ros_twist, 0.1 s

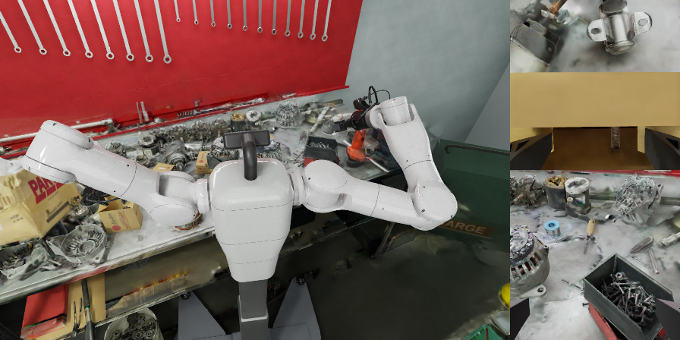R 365 -413 349, 76 32 -56, 39 -92 0, 80. L 254 492 145, 20 2 -98, 2 -100 -1, 68. Camera -577 62 958, 76 -10 -65, -13 -99 0

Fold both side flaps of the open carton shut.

right_twist: {linear: {x: 0.000, y: 0.000, z: 0.000}, angular: {x: 0.00, y: 0.00, z: 0.00}}
right_gripper: {position: 0.080}
left_twist: {linear: {x: 0.000, y: 0.001, z: -0.018}, angular: {x: 0.00, y: 0.00, z: 0.00}}
left_gripper: {position: 0.068}
